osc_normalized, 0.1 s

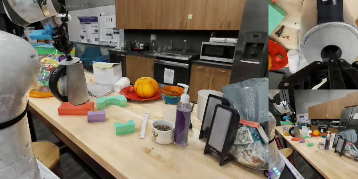R 452 387 244, 37 3 -93, -10 99 -1, 0. Camera -91 -404 376, 77 54 -33, 57 -82 -1

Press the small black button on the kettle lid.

[-0.021, -0.004, 0.101, 0.000, 0.000, 0.000, 0.99]
